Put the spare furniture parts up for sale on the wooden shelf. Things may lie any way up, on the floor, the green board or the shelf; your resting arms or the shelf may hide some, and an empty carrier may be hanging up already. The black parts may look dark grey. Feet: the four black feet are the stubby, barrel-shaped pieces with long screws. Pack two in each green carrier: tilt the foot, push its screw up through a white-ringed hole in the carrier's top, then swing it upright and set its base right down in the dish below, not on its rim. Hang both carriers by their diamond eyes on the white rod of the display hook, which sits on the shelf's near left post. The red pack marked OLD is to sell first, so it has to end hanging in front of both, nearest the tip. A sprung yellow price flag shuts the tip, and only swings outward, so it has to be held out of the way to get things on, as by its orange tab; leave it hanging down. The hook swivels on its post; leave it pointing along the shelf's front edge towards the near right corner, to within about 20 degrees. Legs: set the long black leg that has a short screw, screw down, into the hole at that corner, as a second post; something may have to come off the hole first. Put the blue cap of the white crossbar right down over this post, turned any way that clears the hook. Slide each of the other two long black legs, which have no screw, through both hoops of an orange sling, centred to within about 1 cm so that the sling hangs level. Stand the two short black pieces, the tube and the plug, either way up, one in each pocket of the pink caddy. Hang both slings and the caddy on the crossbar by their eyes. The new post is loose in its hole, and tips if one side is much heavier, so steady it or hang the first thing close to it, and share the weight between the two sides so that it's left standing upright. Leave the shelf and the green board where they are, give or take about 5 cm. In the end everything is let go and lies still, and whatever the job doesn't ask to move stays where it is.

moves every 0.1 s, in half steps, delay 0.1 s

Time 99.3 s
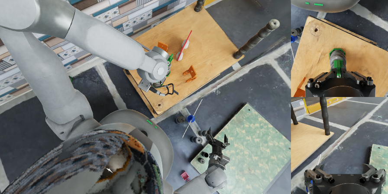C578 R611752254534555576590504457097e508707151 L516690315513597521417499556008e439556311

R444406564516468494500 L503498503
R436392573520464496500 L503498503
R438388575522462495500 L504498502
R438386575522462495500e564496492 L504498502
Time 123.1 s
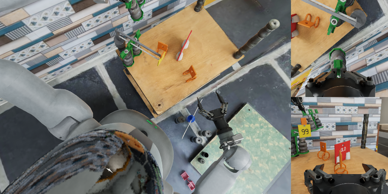C578 R574690296473517595596501527097e543707156 L483650390527589538404521519008e401560299

L581430459499504498492e541474486
L580432452e536480490
L578434446497504500492
L577434442496506501492
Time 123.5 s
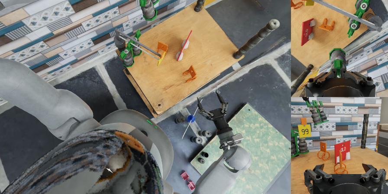C578 R574690296473517595596501527097e543707156 L499637381527589536404521520008e410554296

L574438439495506504492
L572440436495506504492e533492501
L568444429494508505492e523500515
L570446422491510502492
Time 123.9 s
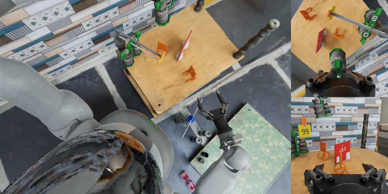C578 R574690296473517595596501527097e543707156 L515625365525592530405518523008e421548292

L569452417491512505492
L562458415491512508492e540498510
L553472415489514509492e534504524
L554484406487516506492
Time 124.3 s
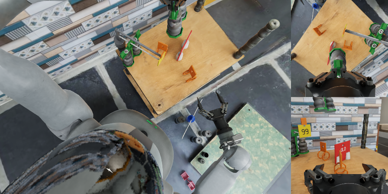C578 R574690296473517595596501527097e543707156 L527617347521595521406515530008e429547292

L541504415491514508492
L530520424492514509492
L514548433494512508492e509510526
L505568438495512507492e499514535
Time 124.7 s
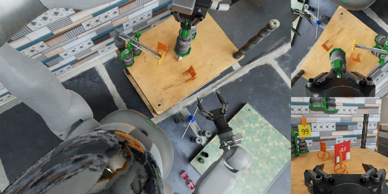C578 R574690296473517595596501527097e543707156 L535619330517598512408512538008e436547293

L493590446495512507492
L487602454498510507492
L477610464500508506492
L472612471501508504492e489520539
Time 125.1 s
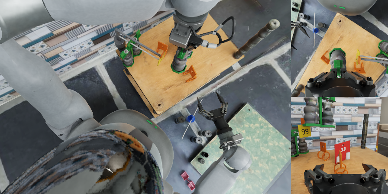C578 R574690296473517595596501527097e543707156 L535634321515598510411509544008e435548297

L466612479503506503492e489524546
L468612475503506503492
L465610480504506505492
L463612487504506505492
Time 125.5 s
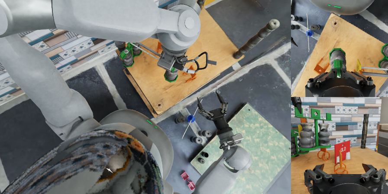C578 R574690296473517595596501527097e543707156 L529659316514598512413506549008e434552304

L461610491504506502492
L459606493506506500492e513520534
L459588495507504502492
L463572497507504502492
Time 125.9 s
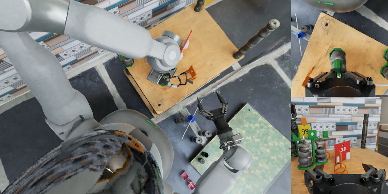C578 R574690296473517595596501527097e543707156 L522681316514598517415503552008e437555309

L473544502508504501492
L476526502506504500492
L490510501
L496504501
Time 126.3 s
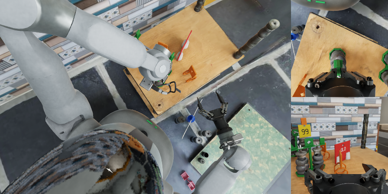C578 R574690296473517595596501527097e543707156 L517689316514597521416500555008e439556311

hold
hold
L494500505502500499492
L486500512504500499492
L478500514
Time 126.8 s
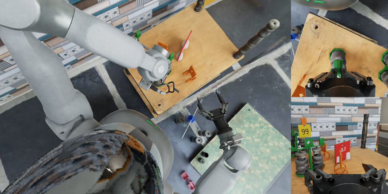C578 R574690296473517595596501527097e543707156 L516689317514597522416500555008e438556311

L475498516
L473498518
L475498516
L478498511
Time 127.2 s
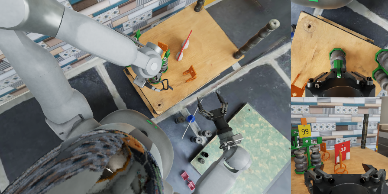C578 R574690296473517595596501527097e543707156 L512689320514596523416499555008e433557311

L481496508
L490492506
L497488503
L503488500
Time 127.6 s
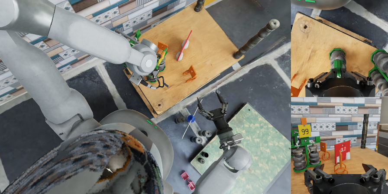C578 R574690296473517595596501527097e543707156 L508689322514596523416500555008e428557311

L507488496
L515488493
L521488490
L521488490
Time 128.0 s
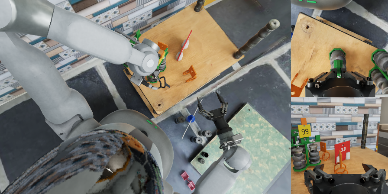C578 R574690296473517595596501527097e543707156 L510686321514596523416499555008e428556310

L521486490
L518480493
L516474494e495498497
L510468499e483500496
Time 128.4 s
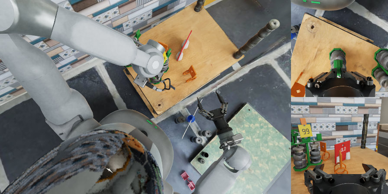C578 R574690296473517595596501527097e543707156 L513684319514596523416499555008e431555309

L506466500
L504478502
L504492502
L503496500
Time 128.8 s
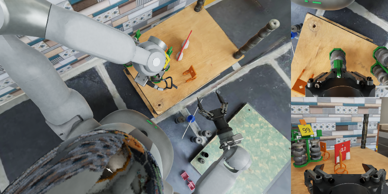C578 R574690296473517595596501527097e543707156 L513679319514596523416499555008e428555308

L503496500
L503498500
L503498500
L503496500
L503496500
L503498500
hold
L503498500
L503496500
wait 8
L491500505497500500492
L485500510
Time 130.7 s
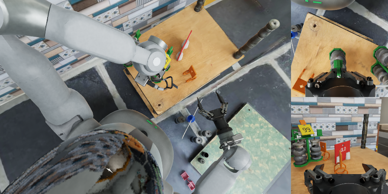C578 R574690296473517595596501527097e543707156 L514679319514596523416499555008e428555308

L482504513
L484506509
L485508505
L487508506
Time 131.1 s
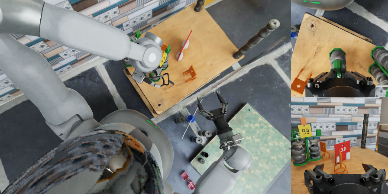C578 R574690296473517595596501527097e543707156 L511679321515596522416500555008e424556309

L487508506
L487510506
L491508502
L494504500
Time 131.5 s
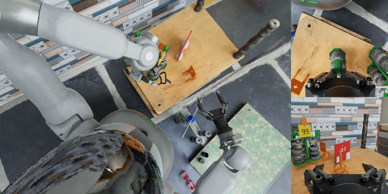C578 R574690296473517595596501527097e543707156 L509680322514596522416500555008e422557309

hold
hold
L499504498
L499504498
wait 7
L493504504
L485508507
L467506520
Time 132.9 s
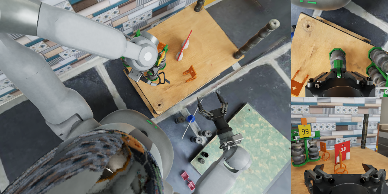C578 R574690296473517595596501527097e543707156 L508681323514597522416500555008e420558310

L454502529
L448500531
L451500526
L467500517
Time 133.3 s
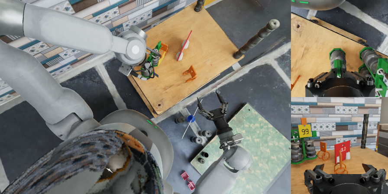C578 R574690296473517595596501527097e543707156 L499682328515596522416500555008e410562310

L475500514
L476498515
L476500515
L481500511
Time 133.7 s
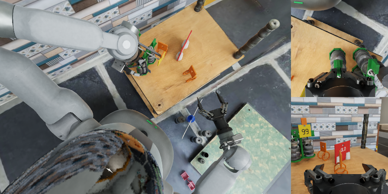C578 R574690296473517595596501527097e543707156 L493682332515597522416500555008e403566310

L484500509
L490498506
L490502506
L490506506
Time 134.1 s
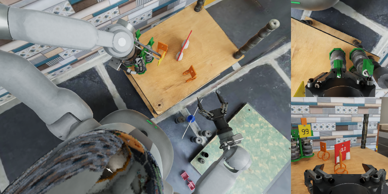C578 R574690296473517595596501527097e543707156 L491682333515597522416500555008e399568309

L488508505
L493504504
L494502502500498500518
L496502501500498500518
